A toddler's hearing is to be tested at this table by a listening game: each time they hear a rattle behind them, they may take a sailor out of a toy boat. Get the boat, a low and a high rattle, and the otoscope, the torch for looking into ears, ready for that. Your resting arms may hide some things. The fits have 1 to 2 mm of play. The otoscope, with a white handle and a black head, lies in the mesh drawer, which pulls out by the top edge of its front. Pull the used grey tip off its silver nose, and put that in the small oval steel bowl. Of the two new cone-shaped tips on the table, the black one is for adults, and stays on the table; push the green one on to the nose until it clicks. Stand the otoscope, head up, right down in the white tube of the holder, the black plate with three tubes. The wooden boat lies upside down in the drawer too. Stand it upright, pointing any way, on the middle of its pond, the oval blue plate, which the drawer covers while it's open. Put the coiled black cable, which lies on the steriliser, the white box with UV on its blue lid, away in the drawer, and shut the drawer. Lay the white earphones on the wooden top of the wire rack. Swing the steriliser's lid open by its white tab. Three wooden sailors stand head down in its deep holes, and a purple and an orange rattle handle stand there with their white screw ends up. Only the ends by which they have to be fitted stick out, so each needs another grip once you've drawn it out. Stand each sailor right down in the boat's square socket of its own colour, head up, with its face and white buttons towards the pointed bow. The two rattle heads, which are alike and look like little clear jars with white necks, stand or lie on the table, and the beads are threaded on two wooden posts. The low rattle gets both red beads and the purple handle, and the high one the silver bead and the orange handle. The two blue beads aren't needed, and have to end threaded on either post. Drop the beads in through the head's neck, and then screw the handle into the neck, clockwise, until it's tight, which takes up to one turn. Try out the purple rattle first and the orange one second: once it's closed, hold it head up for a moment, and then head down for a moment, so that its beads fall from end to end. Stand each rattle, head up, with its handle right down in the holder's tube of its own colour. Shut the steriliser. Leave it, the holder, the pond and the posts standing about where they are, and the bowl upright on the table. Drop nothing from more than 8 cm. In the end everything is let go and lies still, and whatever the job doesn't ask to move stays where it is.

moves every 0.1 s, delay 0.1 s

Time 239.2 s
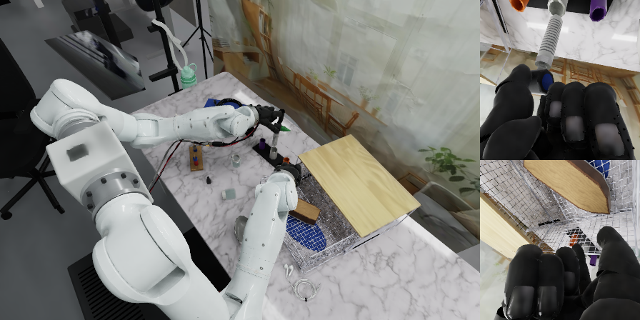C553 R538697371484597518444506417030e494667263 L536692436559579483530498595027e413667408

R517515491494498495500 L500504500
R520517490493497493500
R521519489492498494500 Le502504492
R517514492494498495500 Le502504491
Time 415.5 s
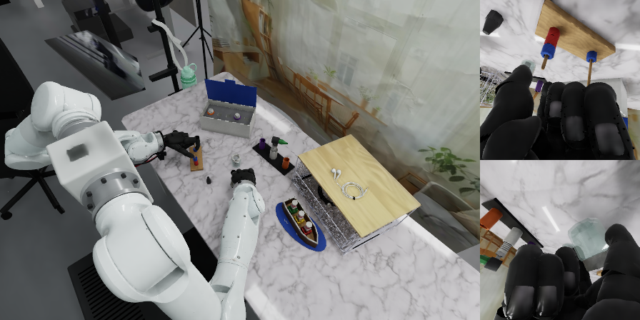C553 R499725388463590522477514404040e484674269 L449715424559576474541500591027e334654377

R513499504503507517490
R513498504503507517490
R513498504504507517490
R513498504504506516490
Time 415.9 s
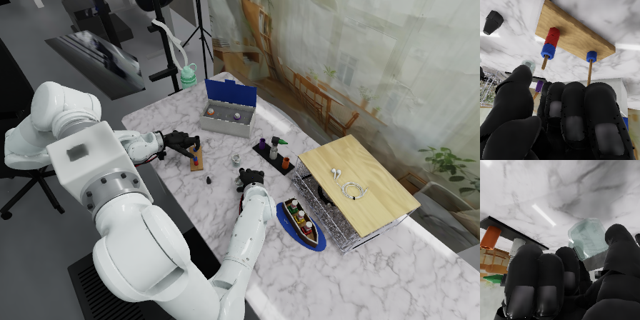C553 R502724390444577530465510407040e484675272 L449715424559576474541500591027e333654377

R512499504504506517490
R512499504504507517490
R512499504503507517490
R511501503503506516490
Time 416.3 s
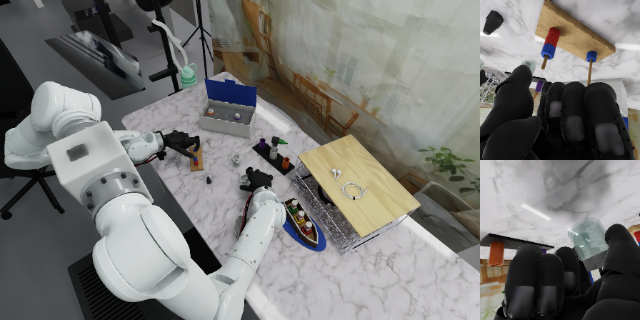C553 R506724391429559539455504411040e483675276 L449715424559576474541500591027e333654377

R511504503503505514490
R507508502502503508490
R505508502501502503490
R502507501
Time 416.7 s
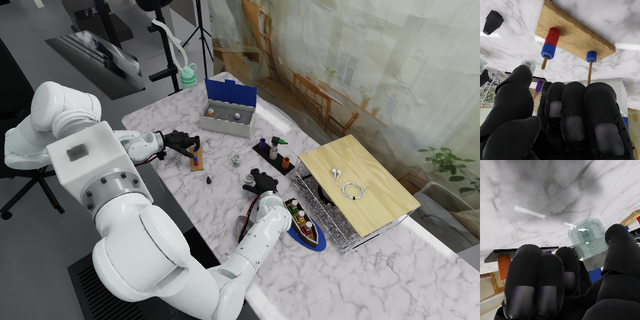C553 R509727392424549544450500413040e484676279 L449715424559576474541500591027e333654377

R501506501
R501506502
R501506502501500501490
R501505501
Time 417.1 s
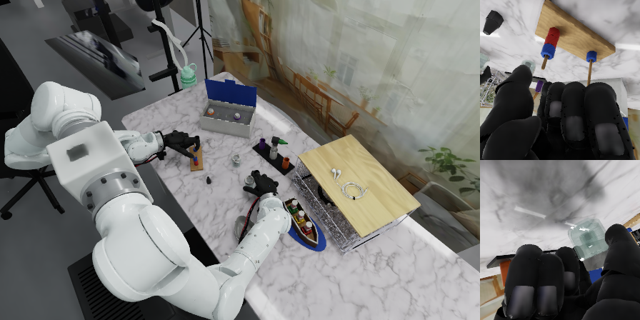C553 R509729392424548544450500414040e484676281 L449715424559576474541500591027e333654377

R500502501
hold
R500499501
hold
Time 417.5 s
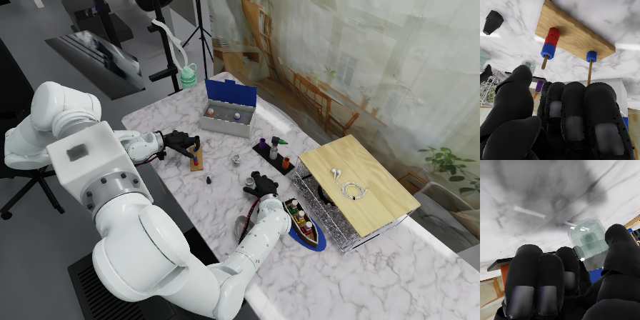C553 R509730392424548544450500414040e484676281 L449715424559576474541500591027e333654377

R500498501
hold
R500502501499500501490
R500505501499500502490
R500507501499500502490
R500506500
R500505500500500501490
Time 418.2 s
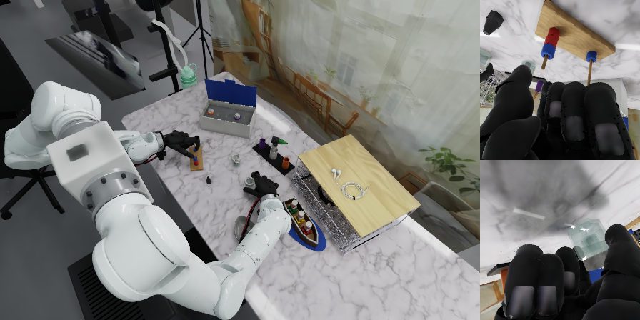C553 R509732392423547544450498414040e484676283 L449715424559576474541500591027e333654377

R500505500
R500505500
R500505500
R500505500
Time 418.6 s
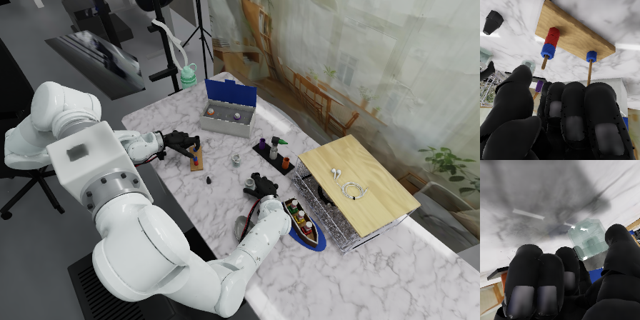C553 R509734393423546544450498414040e484676284 L449715424559576474541500591027e333654377

R500506499
R500500500
R500500500500500500490
hold
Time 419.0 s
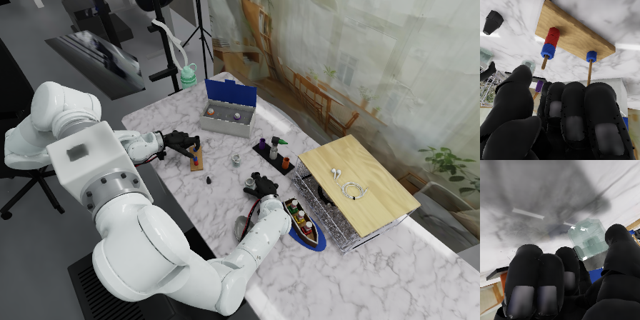C553 R509734393423546544450499413040e485676285 L449715424559576474541500591027e333654377

R500502499
hold
hold
L500508500
L501516500
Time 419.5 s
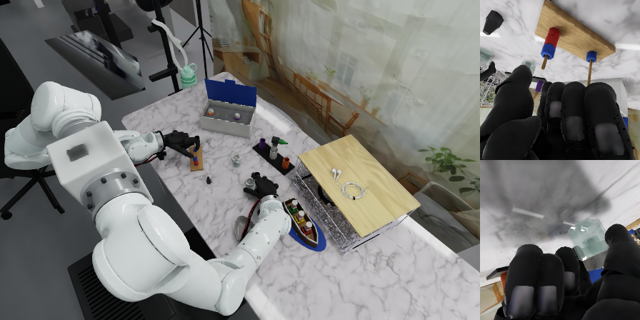C553 R509734393423545544450499414040e485676285 L449716424559577474541499591027e334654377

L501513499
L501510499
L501511499
L501512499
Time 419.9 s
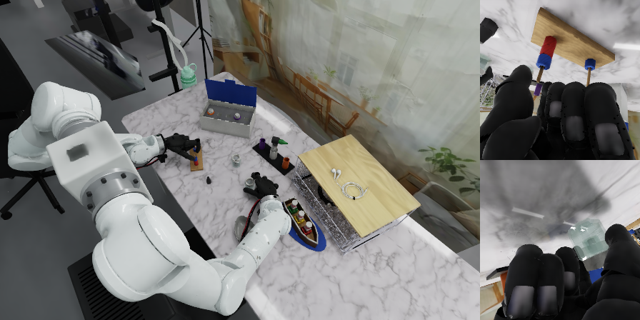C553 R509734393423545544450499414040e485676285 L449721424559577474541499591027e335656378

L501507499
L501505500
L501507499
L501508499
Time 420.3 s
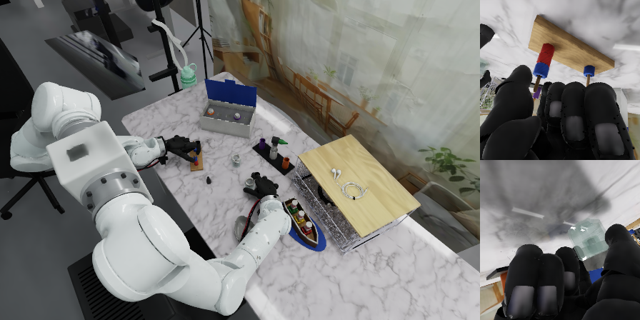C553 R509734393423545544450499414040e485676285 L449724424559577474541499591027e336657377

L501508499
L501507499
L501505499
L501502499
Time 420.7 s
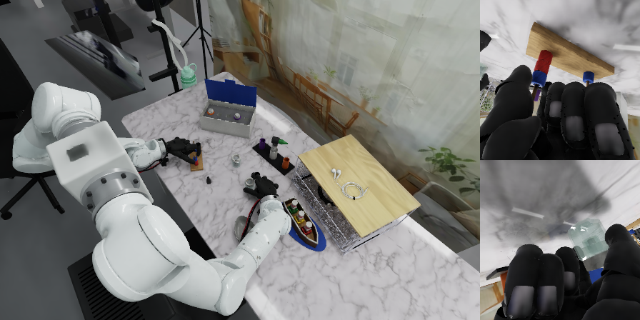C553 R509734393423545544450499414040e485676285 L449726424559577474541500591027e337658377

hold
hold
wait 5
R500500500500500500525 L500500500499500500471
R500500500500500500525 L500500500499500500471
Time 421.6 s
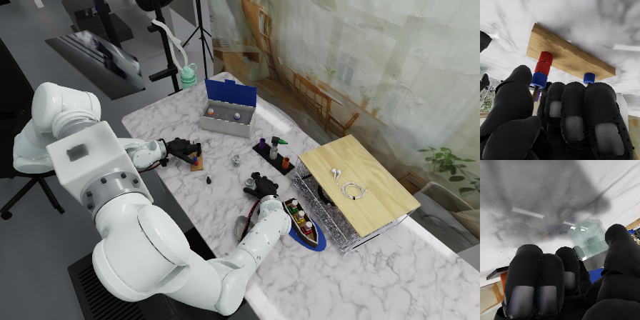C553 R509734393423545544450499414040e485676285 L449726423559576473541500591015e337658377

R500500500500500500516 L500500500500500500489
R500498501 L500500501500500500489
R500498501 L500500501500500500489
hold
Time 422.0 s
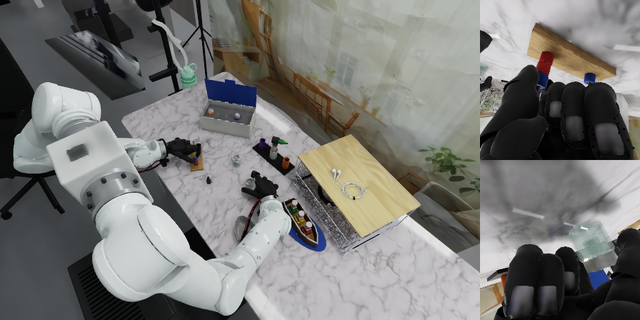C553 R509734393423546544450499414057e485676284 L449726424559576473541500591015e337658377

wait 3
R505488497
R509477494
R513471492501501500500 L500493500
R512470492501502502500 L500486500
R507472492502506506500 L500482500
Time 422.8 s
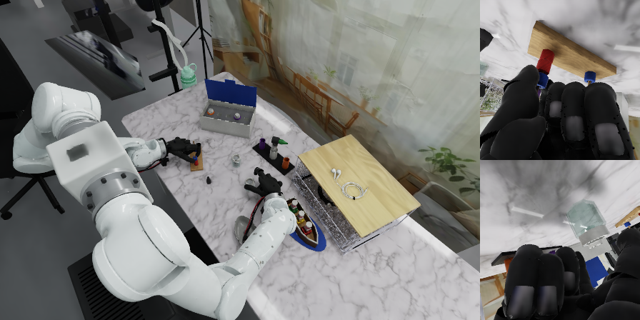C553 R513723391422543545449498414057e484676280 L449724424559576473541500591015e336657377

R502474493503510510500 L499483500
R498477492503511513500 L499482500
R498477493504511513500 L499481500
R499477493504512513500 L498480513
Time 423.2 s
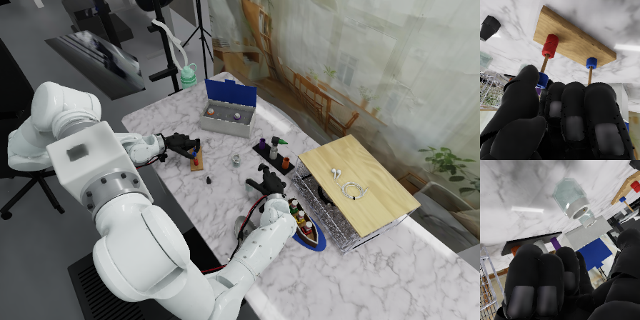C553 R514714389424530557438493422057e480676274 L449718424559576473541500591015e335655378

R498477493504512513500 L496480525
R497479493504510511500e484501486 L495487534
R497482494503508510500e486500488 L495495536
R498486495502507509500 L495500535
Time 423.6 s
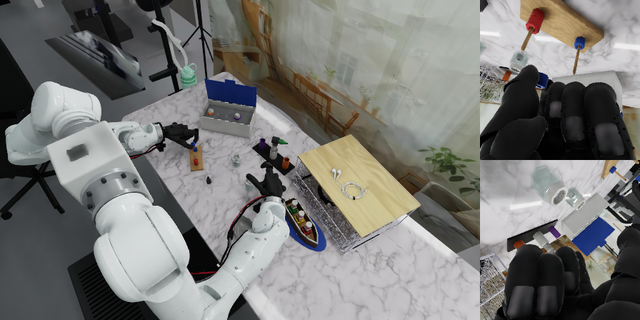C553 R513703386431511571428484433057e471677268 L447712435559576473541501591015e334653382

R498482495504509510500 L497507526
R498478494504511512500 L498514518
R498476493504512513500 L500510509
R498477494504511512500 L501503503
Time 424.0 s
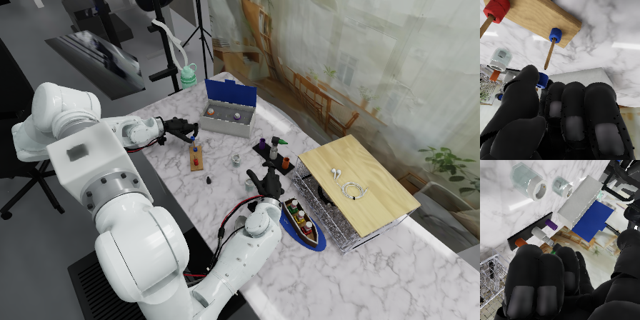C553 R513695384442497581422474443057e464678265 L446715444559576473541500591015e336655386

R498485496503507508500
R498488497502505507500
R499488496502506507500
R499488497502506506500
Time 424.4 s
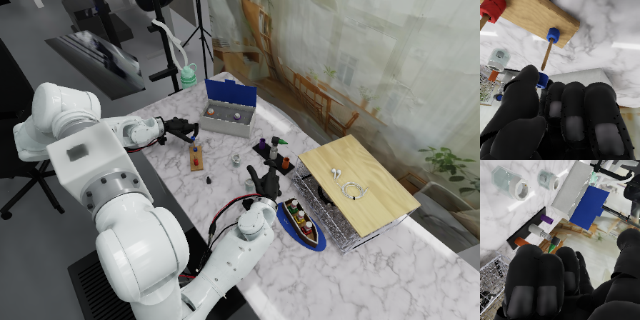C553 R513689383451487586420466450057e457678264 L446715444559576473541500591015e336655386

R499491497502505505500
R499494498502503503500
R500495498501502503500
R500494498501503504500
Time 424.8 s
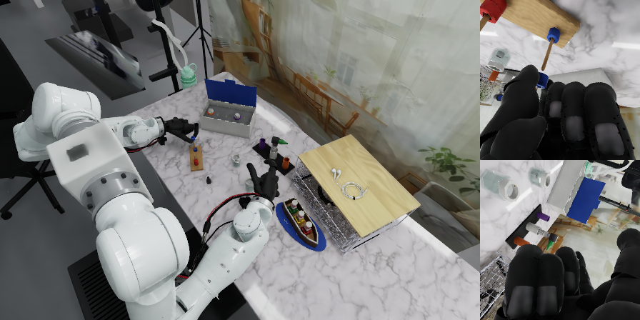C553 R513686382456483588420463453057e453677264 L446715443559576473541500591015e336655386

R499493498501504504500
R499494498501504504500
R500496498501502503500
hold
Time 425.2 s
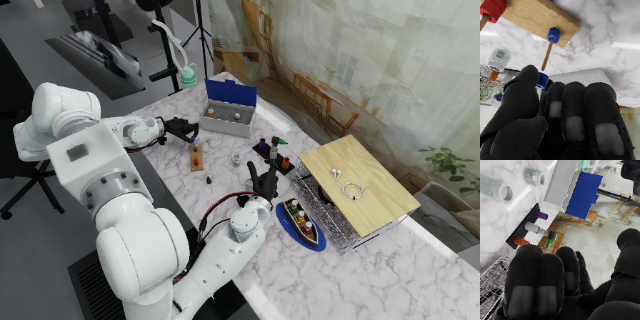C553 R512683382461479590420459456057e450677264 L446715443559576473541500591015e336655386

hold
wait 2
L500503499
L501506499
L501507499
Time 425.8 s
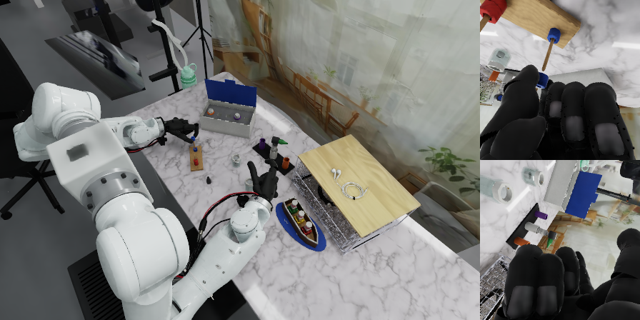C553 R513683381461479590420459456057e450677264 L446716443559576473541500591015e336655386

L501506500
L500507500
L499508500
L499507499
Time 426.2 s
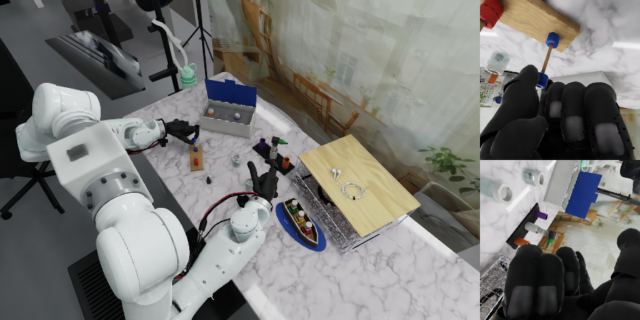C553 R513683381461479590420459456057e450677264 L447719443559576473541500591015e337656386

L500506500
L500507500
L500506500
L500507499
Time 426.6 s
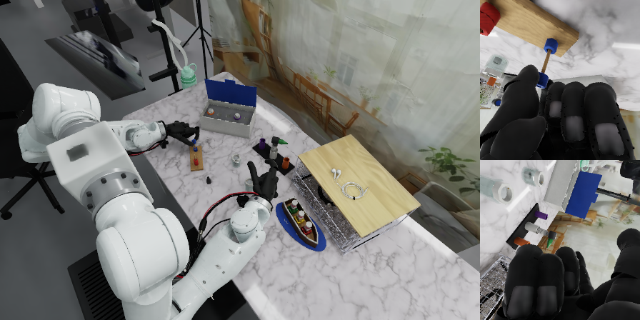C553 R513683381461479590420459456057e450677264 L447721443559576473541500591015e338657386

L500507500
L500506500
L500506500
L500507499
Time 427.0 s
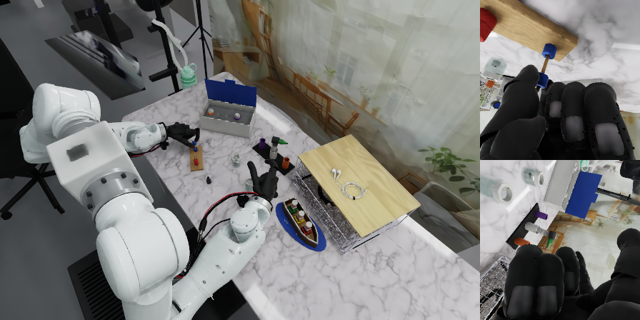C553 R513683381461479590420459456057e450677264 L447723443559576473541500591015e339658386

L500507499
L500507500
L500507500
L500506500
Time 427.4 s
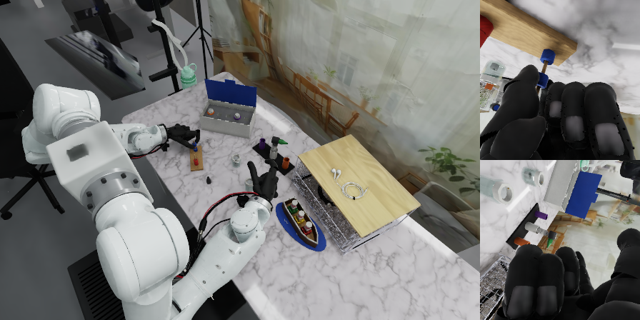C553 R513683381461479590420459456057e450677264 L447726443559576473541500591015e340659386

L500506499
L500507499
L500507499
L500507500
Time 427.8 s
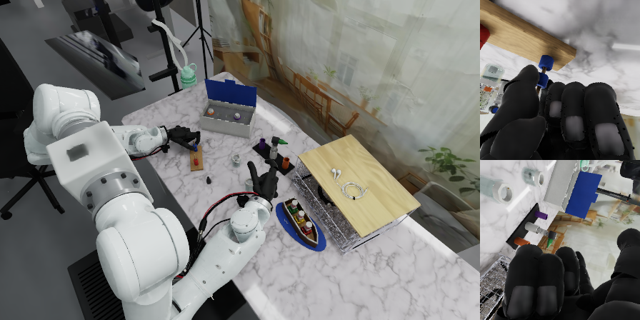C553 R513683381461479590420459456057e450677264 L447729443559576473541500591015e341660386

L500507500
L500506500
L500503500
L500501499
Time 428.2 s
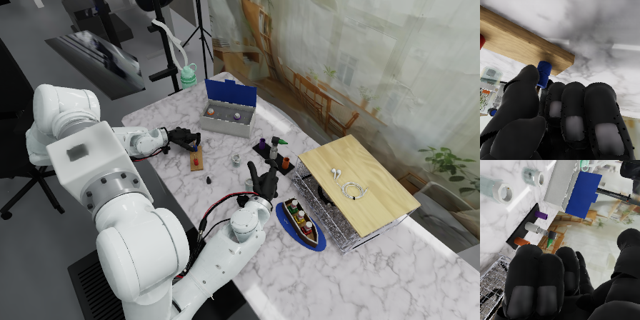C553 R513683381461479590420459456057e450677264 L447730443559576473541500591015e341661386

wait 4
L500501500500500500521
L500501500500500500521
L499501500500500500512
hold
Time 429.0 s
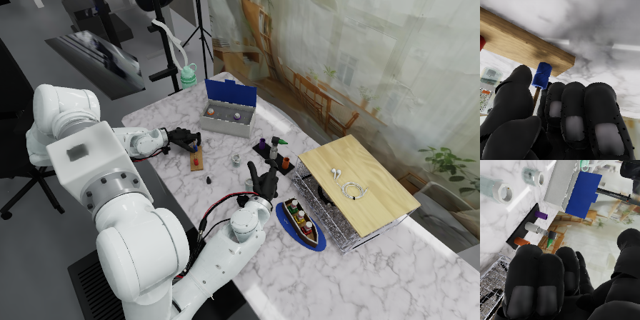C553 R513683381461479590420459456057e450677264 L447731443559576473541500591028e341661386

hold
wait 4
L500486500
L500473500
L501466498
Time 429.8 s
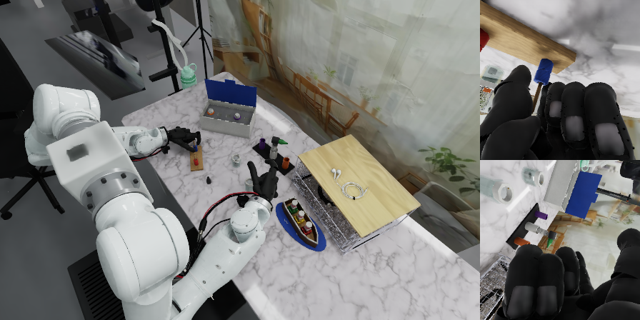C553 R513683381462479590420459456057e450677264 L447726443559576473541500591029e340659385

L500466495
L501475481
L502485473
L503492471
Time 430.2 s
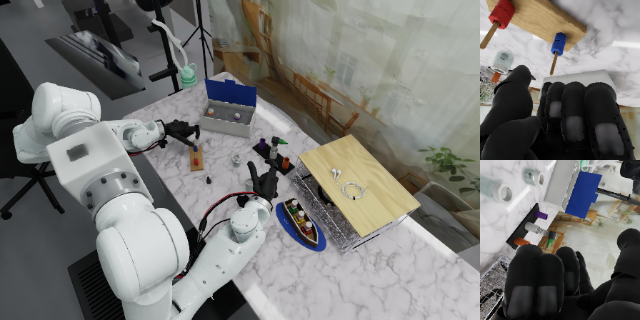C553 R513683381462479590420459456057e450677264 L447715437559576474541499591029e335655383

L502495476
L501497486
L501501488
L501502488
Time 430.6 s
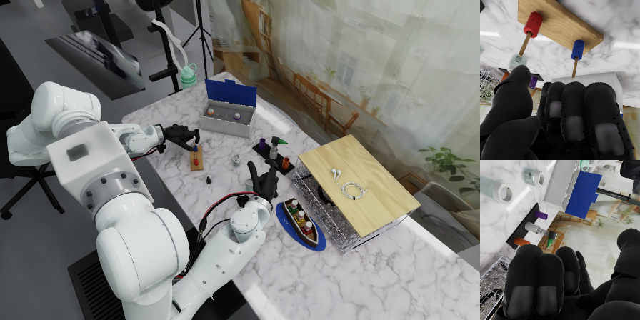C553 R513683381462479590420459456057e450677264 L448714431559576474541499591029e334654380

L502502487
L501502490
L501502491
L501502491
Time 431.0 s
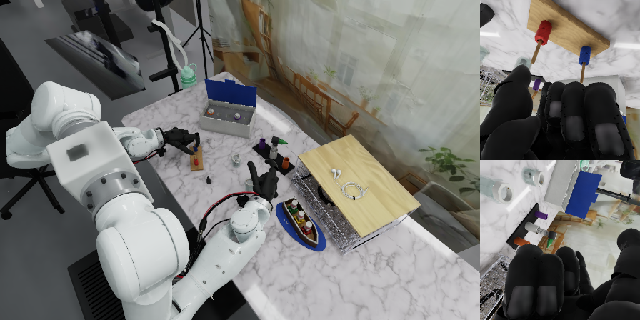C553 R513683381462479590420459456057e450677264 L449715427559576474541499591029e334654378

L501501491
L501501492
L501501495
L501500497
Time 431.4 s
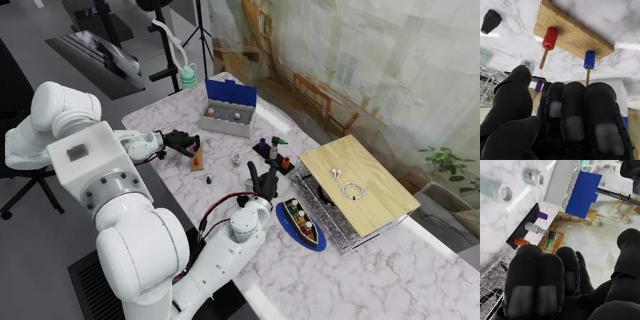C553 R513683381462479590420459456057e450677264 L449715424559576473542500591029e334654377

hold
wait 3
L500508500
L500517500
L501520500
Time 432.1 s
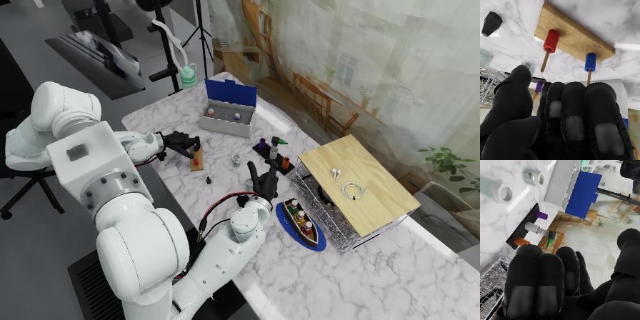C553 R513683381462479590420459456057e450677264 L449718424559576474541500591029e334655377

L501519500
L501517500
L501515500
L501511500
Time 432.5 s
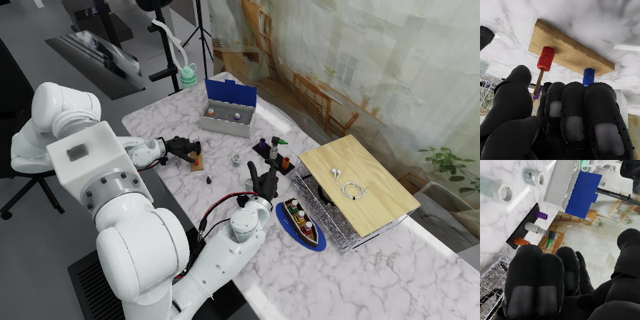C553 R513683381462479590420459456057e450677264 L449725424559576474541500591029e337657377

L501506500
L501505500
L501506501
L501507501
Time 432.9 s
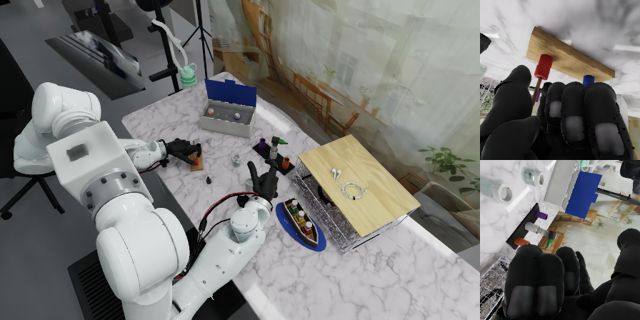C553 R513683381462479590420459456057e450677264 L449728424559576474541500591029e338659377

L501507500
L501507500
L501504500
hold
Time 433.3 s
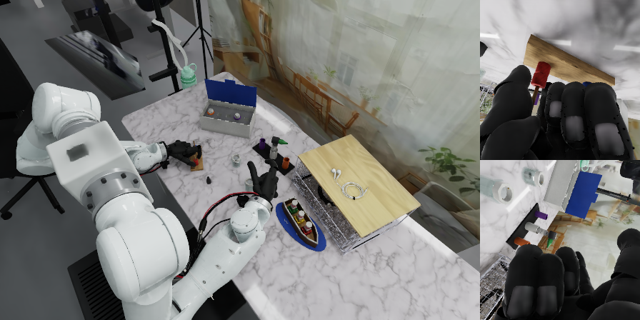C553 R513683381462479590420459456057e450677264 L449731424559576474541500591029e339660377

hold
hold
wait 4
L500500500500500500469
L500500500500499500469
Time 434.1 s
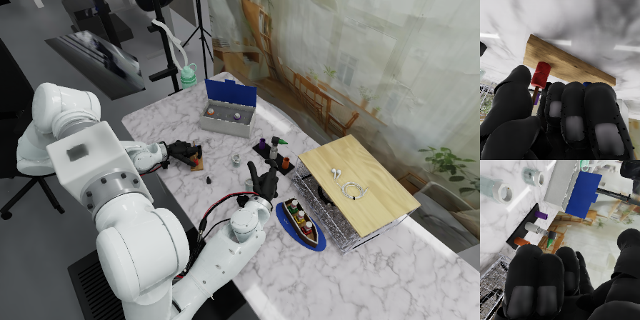C553 R513683381462479590420459456057e450677264 L449731424559576473541500591014e339660377

L500500500500499500491
L500500500500500500491
L499500500500500501491
hold
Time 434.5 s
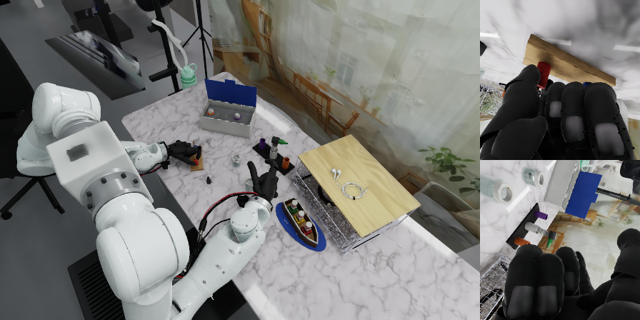C553 R513683381462479590420459456057e450677264 L449731424559576474541500591014e339660376

hold
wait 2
L500494500
L500487500
L500483501
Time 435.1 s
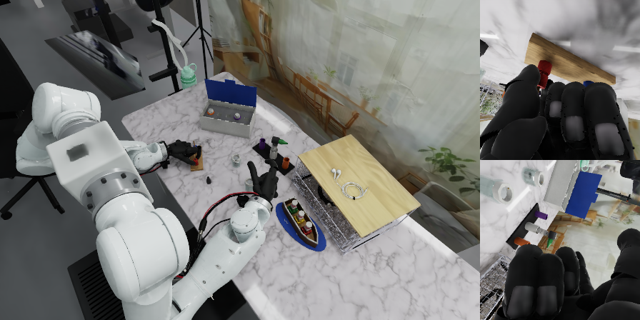C553 R513683381462479590420459456057e450677264 L449728423559577474541500591014e338659376

L500483501
L500483501
L500483500
L499483500
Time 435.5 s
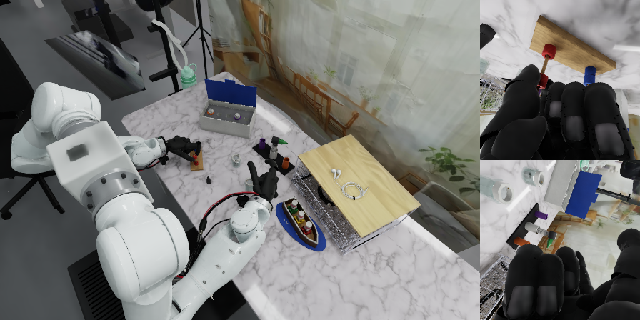C553 R513683381462479590420459456057e450677264 L449722424559577474541500591014e336657377

L499483501
L505479498
L510475495500501499491
L521483490500503499491
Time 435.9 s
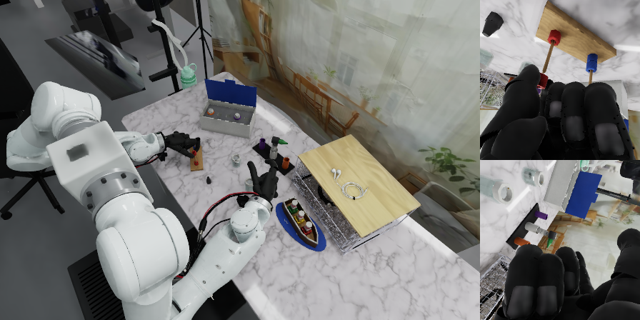C553 R513683381462479590420459456057e450677264 L451713422559576473541500591014e335656377

L529495486500503500491
L535498483500503499491
L523498489
L523499489499502499491
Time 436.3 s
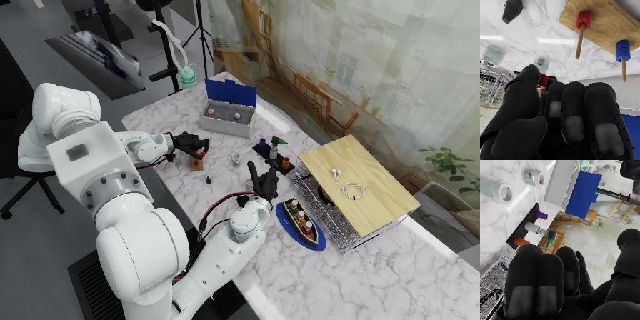C553 R513683381462479590420459456057e450677264 L462712417558577471545500589014e340661380

L528501486500503500491
L535498483500504499491
L524498489
L524498490500502499491
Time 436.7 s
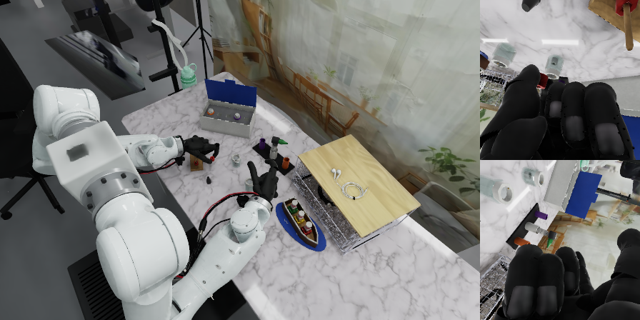C553 R513683381462479590420459456057e450677264 L471713413556577469548500588014e347666381

L529500486500502499491
L535498482499503499491
L523498488
L524498490500502499491
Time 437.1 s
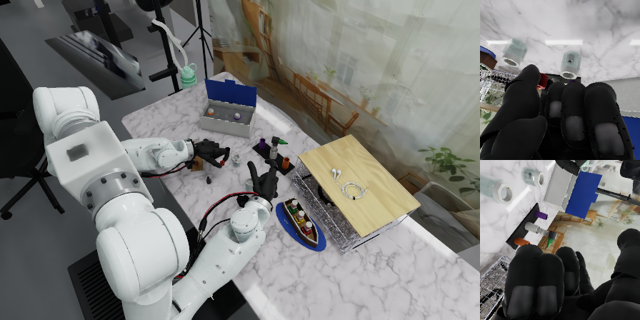C553 R513683381462479590420459456057e450677264 L482713407555577467551500586014e355672382

L529500486500503499491
L535498482499503499491
L524498489
L524498489500502499491
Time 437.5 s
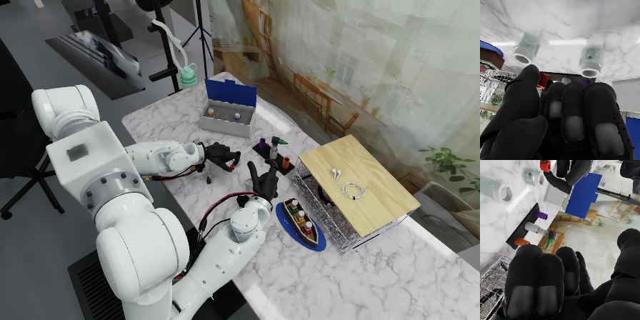C553 R513683381462479590420459456057e450677264 L492713402554577465554500584014e364676382

L529500486500503500491
L533498483499503499491
L523497489
L517504492500502500491
